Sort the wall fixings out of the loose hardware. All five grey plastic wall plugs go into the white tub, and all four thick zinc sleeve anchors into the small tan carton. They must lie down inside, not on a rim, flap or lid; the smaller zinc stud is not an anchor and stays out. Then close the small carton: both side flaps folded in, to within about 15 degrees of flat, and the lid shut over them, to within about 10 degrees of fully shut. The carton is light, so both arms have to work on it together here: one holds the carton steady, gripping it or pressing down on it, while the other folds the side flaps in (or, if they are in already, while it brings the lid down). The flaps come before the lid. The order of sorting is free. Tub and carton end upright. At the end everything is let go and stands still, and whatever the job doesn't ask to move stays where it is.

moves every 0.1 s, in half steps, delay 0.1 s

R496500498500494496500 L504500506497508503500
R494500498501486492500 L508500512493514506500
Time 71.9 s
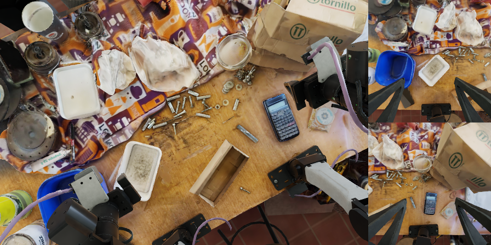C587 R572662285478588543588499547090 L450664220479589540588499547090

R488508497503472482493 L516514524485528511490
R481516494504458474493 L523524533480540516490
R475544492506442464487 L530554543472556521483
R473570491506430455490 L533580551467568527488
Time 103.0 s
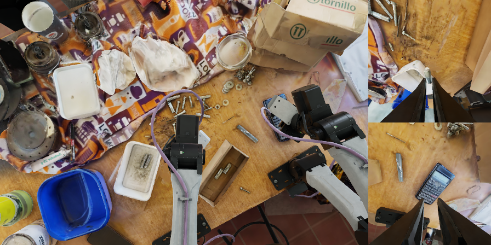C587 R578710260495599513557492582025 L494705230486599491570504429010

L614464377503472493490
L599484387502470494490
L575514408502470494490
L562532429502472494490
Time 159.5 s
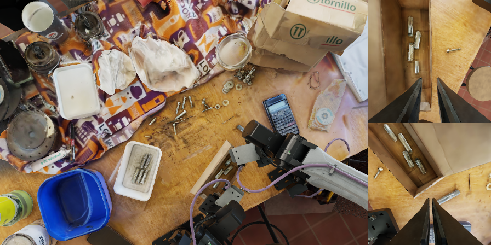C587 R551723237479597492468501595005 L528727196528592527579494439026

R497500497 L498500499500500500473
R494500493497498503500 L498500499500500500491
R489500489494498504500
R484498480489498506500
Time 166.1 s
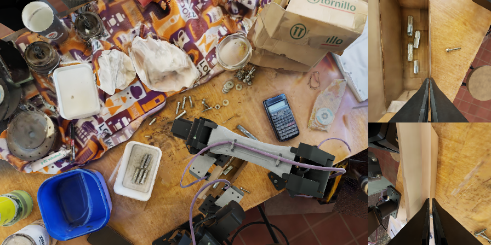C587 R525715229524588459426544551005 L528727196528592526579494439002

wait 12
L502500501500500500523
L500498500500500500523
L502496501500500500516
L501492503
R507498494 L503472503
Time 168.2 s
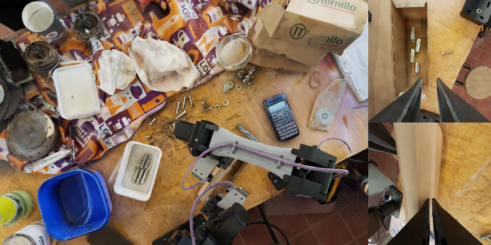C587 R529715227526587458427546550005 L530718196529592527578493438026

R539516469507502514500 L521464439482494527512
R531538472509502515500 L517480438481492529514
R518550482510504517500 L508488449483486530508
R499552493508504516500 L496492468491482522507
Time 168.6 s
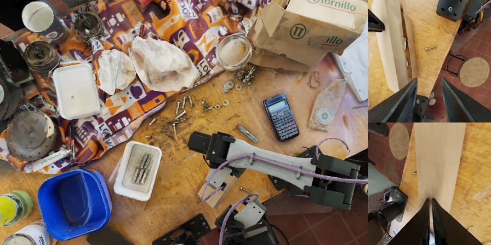C587 R538718221525589461426543551005 L538711187521596517575495434044

R489546500508504516500 L493492480495486517500
R479532504506502516500 L489498491497488512500
R481524505505502513500 L487502499501492509500
R482520506504500510500 L488504502502494505500
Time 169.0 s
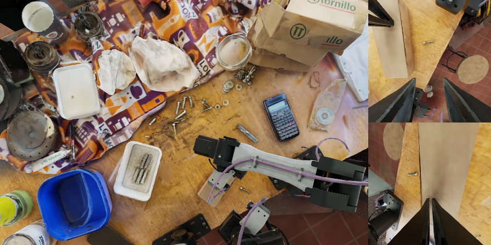C587 R539724220521590462425540553004 L539709184514598514579498438049

R482520506502500510500 L490502502
R485520505503500508500 L492502503
R485520505503500508500 L492502503
R485520505503500508500 L495502502
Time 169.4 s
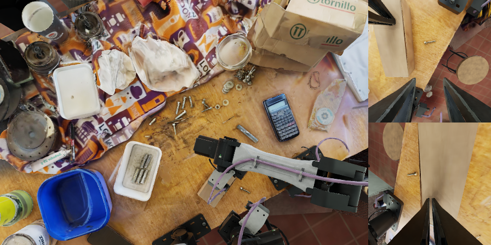C587 R539724220521590462425540553004 L538709184513598514580498440049

R485520505503498508500 L496502500
R485520505503498508500 L497502501
R485520505503498508500
R485520505503500508500
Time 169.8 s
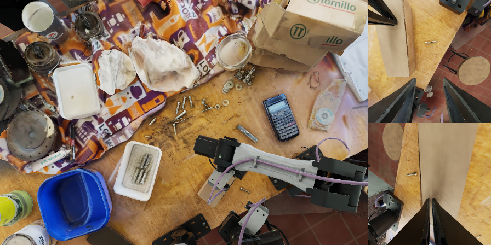C587 R539724220521590462425540553004 L538709184512598515580499440049

R485520505503500508500
R485520505503500508500
R485520505503498508500
R485520505503498508500
R485520505503498508500
R485520505503500508500
R485520505503500508500
R485520505503500508500
R485520505503498508500
R485520505503498508500
R485520505503498508500
R483520504503500508500
R485520505503500508500
R484500506503498508500
R484480506503498508500
R475448518508500516513
R471416529513500521513
R471400544518502525530
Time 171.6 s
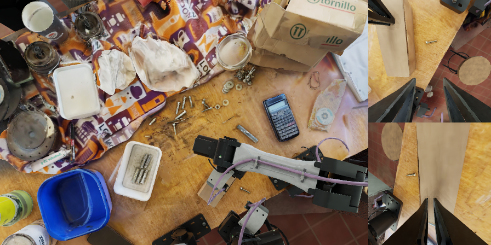C587 R537721221518592464424536554013 L538709184512598515580500440049

R477404555520502526523
R491432553518502518522
R497452544516500513511
R499470528510498506506
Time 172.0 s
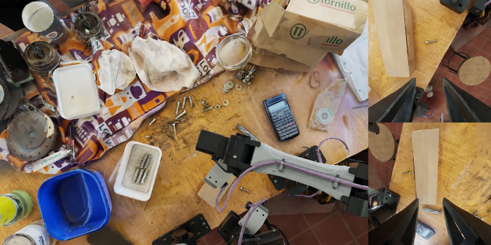C587 R532708227504596472421520558046 L538709184512598515580500440049

R499480519507498505500
R498486514505498504500
R499490513
R497488512504500506500
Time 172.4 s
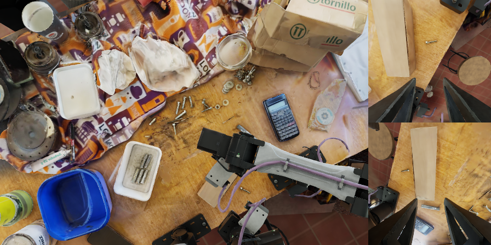C587 R532706229504597474420518558049 L538709184512598515580500440049

R497488512504500506500
R496490509
R496492505
R499496502
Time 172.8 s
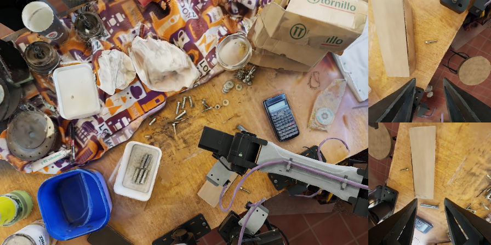C587 R532705230502597475420516558049 L538709184512598515580500440049

hold
hold
hold
hold
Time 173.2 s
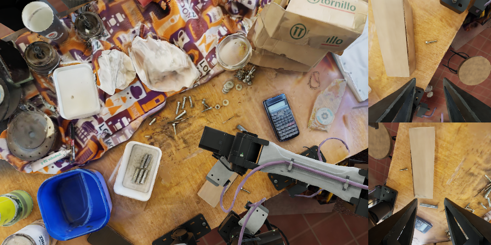C587 R532704230501597476420515558049 L538709184512598515580500440049

hold
hold
hold
hold
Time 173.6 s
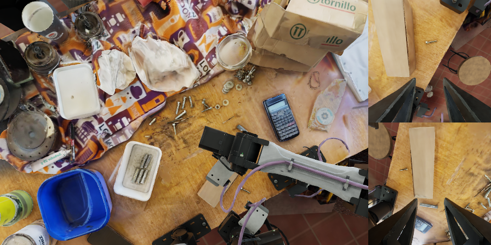C587 R532704230501597476420515558049 L538709184512598515580500440049

hold
hold
hold
hold
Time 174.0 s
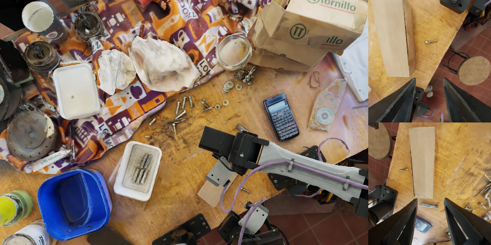C587 R532704230501597476420515558049 L538709184512598515580500440049

hold
hold
hold
hold
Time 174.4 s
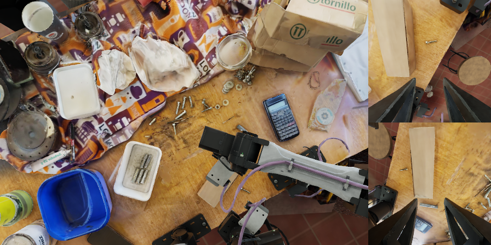C587 R532704230501597476420515558049 L538709184512598515580500440049

done
